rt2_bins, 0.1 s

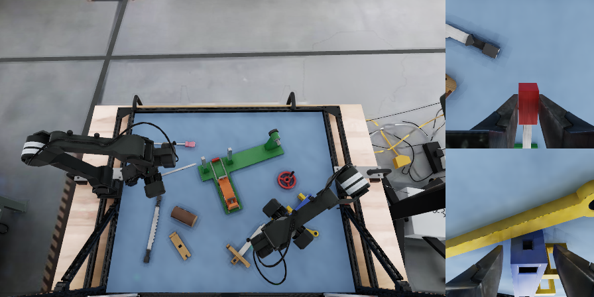R -123 -231 25, 34 -37 -86, 73 68 0, 40. L 14 264 115, 0 -1 -100, 94 33 0, 15. Camera -301 10 1031, 42 1 -91, 0 -100 -1

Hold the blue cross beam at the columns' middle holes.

0 128 128 128 128 128 128 129 128 128 128 128 128 128 255
